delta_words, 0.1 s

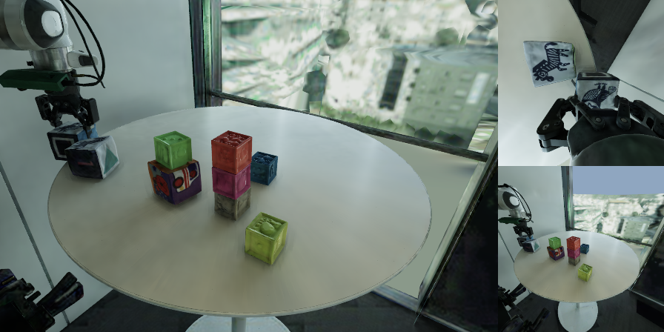R -436 326 708, 0 100 -1, -99 0 14, 74. Camera 386, 2 49 87, 100 -4 0

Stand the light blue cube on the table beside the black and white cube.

R right 2 down 4 near 2 ccw 1 close 40
